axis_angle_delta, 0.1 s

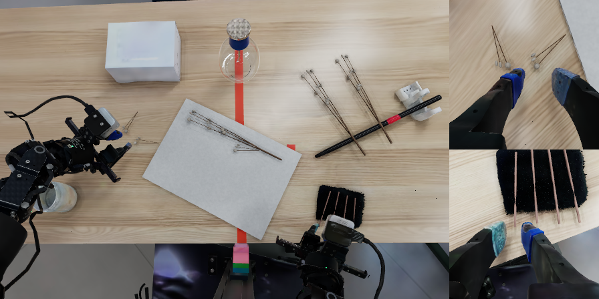R 114 -165 28, 56 -23 -80, -37 -93 0, 13. L 305 251 49, 38 -44 -82, -75 -66 0, 27. Camera 146 -4 701, 20 5 -98, -1 -100 -6

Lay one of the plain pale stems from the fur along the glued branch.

right position: 0.4 -0.1 -0.5; rotation: 0.00 -1.00 -0.06 0.9; gripper: 1.3
left position: 0.0 0.0 0.0; rotation: 0.33 0.58 -0.75 0.1; gripper: 2.8
